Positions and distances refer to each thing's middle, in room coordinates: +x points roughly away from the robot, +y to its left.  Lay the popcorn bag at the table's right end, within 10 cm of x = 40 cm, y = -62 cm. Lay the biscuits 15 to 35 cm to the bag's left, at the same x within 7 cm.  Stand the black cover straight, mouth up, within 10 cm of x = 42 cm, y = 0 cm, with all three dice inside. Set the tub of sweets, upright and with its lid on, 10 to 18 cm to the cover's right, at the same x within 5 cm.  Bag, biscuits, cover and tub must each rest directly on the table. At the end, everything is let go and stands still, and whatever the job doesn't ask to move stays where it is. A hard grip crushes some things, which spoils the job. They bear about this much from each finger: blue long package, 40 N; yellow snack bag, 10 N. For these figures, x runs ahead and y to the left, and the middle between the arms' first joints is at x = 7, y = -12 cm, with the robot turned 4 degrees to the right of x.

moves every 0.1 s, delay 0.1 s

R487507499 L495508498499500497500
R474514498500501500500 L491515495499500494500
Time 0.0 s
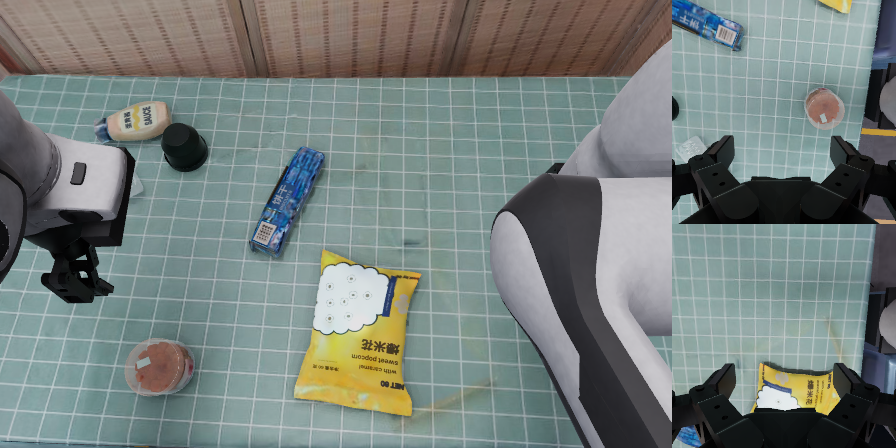C568 R557641294502600499498499400085e555555177 L430642297501600498502498400085e431554181

R472515497 L491516495499501493500
R463521496500503501500 L489522494498501492500
R459526495500504502500 L490525493499501491500
R454529494500504502500 L490528493498501490500
R463525495499503502500 L493524495499501492500
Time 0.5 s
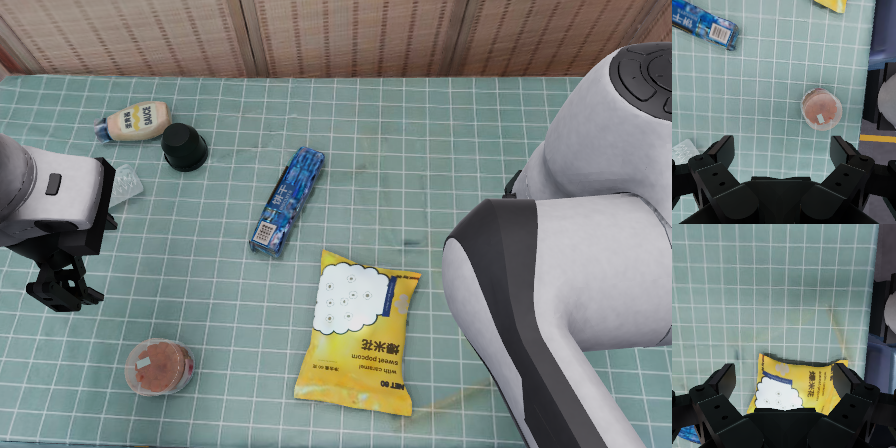C568 R548644294503600500497500400085e555555177 L426646295507600496501496400085e429554181

R463526495499504501500 L491526495498501491475
R461527496499504502500 L490528494498501490475
R456530496499504502500 L488531493498501489477
R463526495498504502500 L490527494498500491491
R462527495498504501500 L490528493498500491500
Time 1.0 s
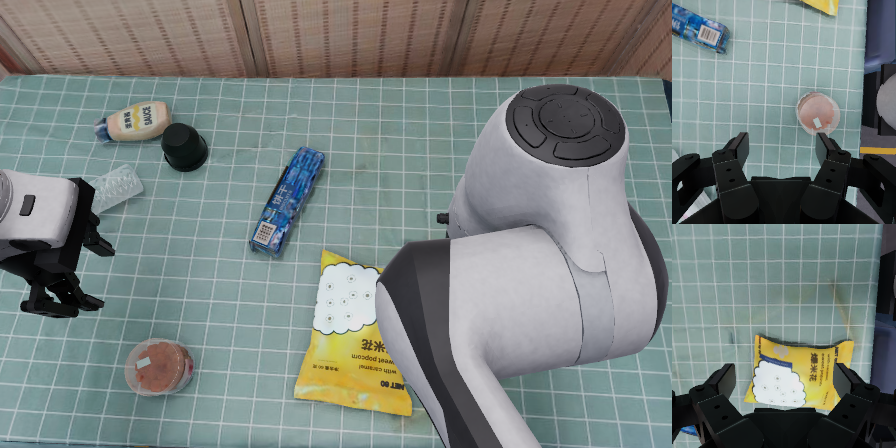C568 R534651293502600501495501400085e555554179 L422653292517598494499494400060e427554183

R460528495498504502500 L490528492498501491500
R455530495499504502500 L489530490499501490500
R463526494498504502500 L491526491499500492500
R463527494498504501500 L491527490499500492500
R461528494498504502500 L491527488499500492500
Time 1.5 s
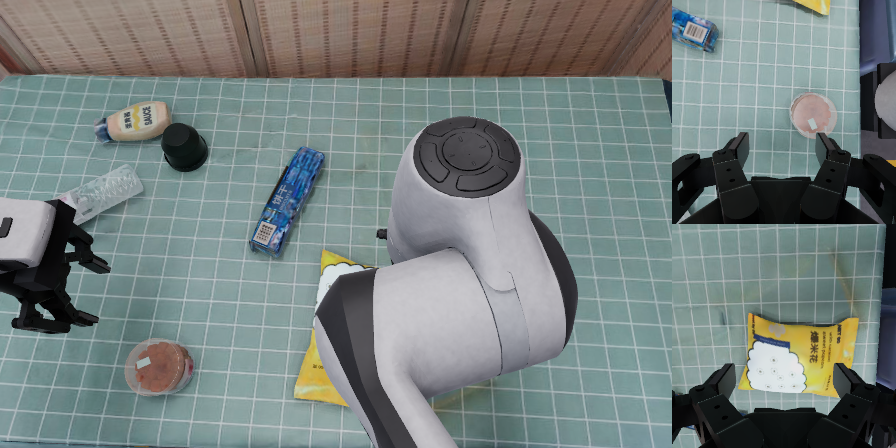C568 R520659291502600501493501400085e554552185 L418661288527596492498492400060e425552187

R456529494498504502500 L490529487498500491500
R463525494498504502500 L492525489499500492500
R461526494498504501500 L491526488499500493500
R458526495498504502500 L491527486499500493500
R453527495498504502500 L491529484499500492500
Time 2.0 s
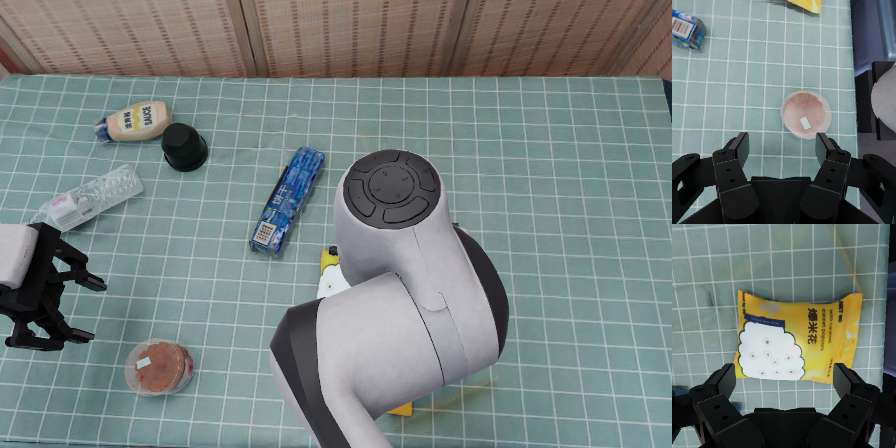C568 R508666290503600502490503401085e552550193 L414668284535593491497491400060e424551190

R460523496497504502500 L493525487499500494500
R458524496496504502500 L493527486499500494500
R456525496497504503500 L493528486499500494500
R451527496497504502500 L493531484499500494500
R460523496497504502500 L494527487499500495500
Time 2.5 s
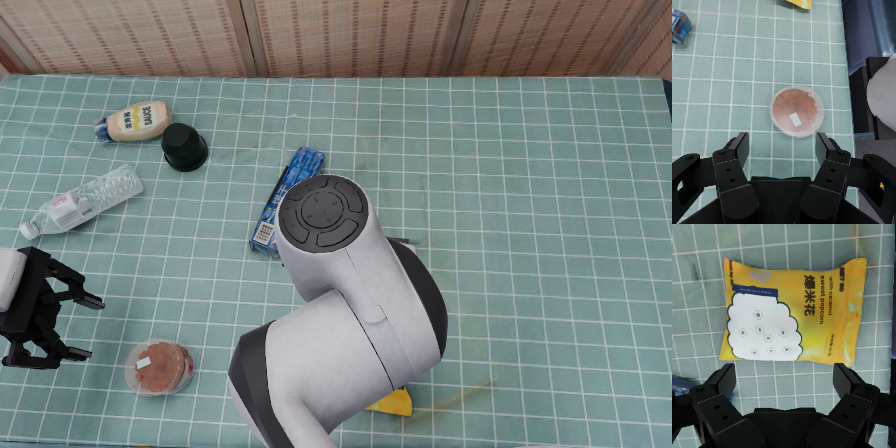C568 R495673289501600503487503401085e548548202 L411675279541591490495491401060e422550194

R461526496497503501500 L494528487499500496500
R462528498497503501500 L495528489499500496500
R463530498498503500500 L495528489499500496500
R467529498498503500500 L496526489499500497500
R474529500498502500500 L497525491
